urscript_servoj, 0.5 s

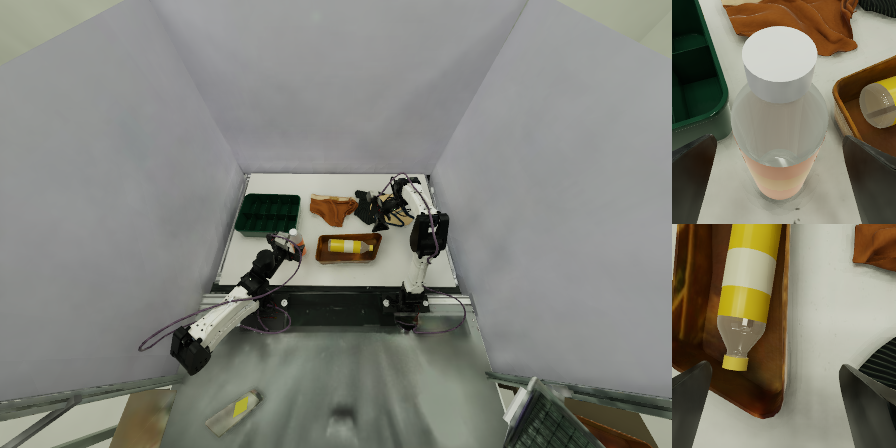R joints 4 114 97 -86 -53 -90, 333 -173 152, -16 79 -59, 98 6 -19, 90. L joints -32 27 9 5 -9 -3, 235 182 147, 90 -40 -19, -40 -91 2, 91. Camera -164 -13 964, 52 1 -86, 0 -100 -1
servoj([0.0640, 1.9974, 1.6985, -1.4945, -0.9265, -1.5777]) # right
rq_move(3) # right
servoj([-0.5663, 0.4659, 0.1612, 0.0872, -0.1545, -0.0589]) # left
rq_move(1) # left

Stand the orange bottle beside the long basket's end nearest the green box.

rq_move(0) # right
servoj([-0.4771, 0.2034, 0.2985, -0.2248, 0.0197, -0.0013]) # left
